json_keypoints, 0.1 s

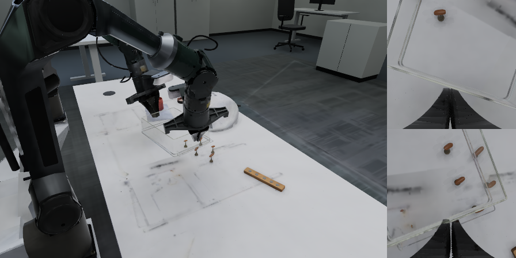R 334 -171 113, 19 36 -91, 97 -18 13, 0. L 297 31 102, 16 -31 -94, -87 -49 1, 0. Camera 58 -661 458, 42 76 -50, 88 -48 0
{"right": {"points": [311.4, -214.9, 222.8, 324.7, -169.4, 112.1, 344.1, -173.1, 114.7]}, "left": {"points": [277.4, 68.3, 214.2, 288.3, 26.3, 101.9, 305.8, 36.0, 101.7]}}

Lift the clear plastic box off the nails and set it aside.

{"right": {"points": [273.3, -192.0, 221.6, 286.6, -144.0, 112.0, 306.0, -148.4, 114.3]}, "left": {"points": [249.8, 82.3, 219.2, 263.3, 34.7, 109.4, 281.0, 43.9, 109.4]}}
